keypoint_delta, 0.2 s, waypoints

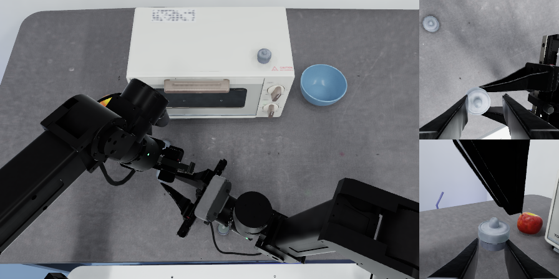R -82 639 222, -87 1 49, 49 0 87, 25. L -90 592 234, 26 95 16, 91 -18 -38, 34. Camera 779, -1 90 44, 100 1 0

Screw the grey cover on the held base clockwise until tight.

R500500500512500521487500478 L519499511464517485443504454
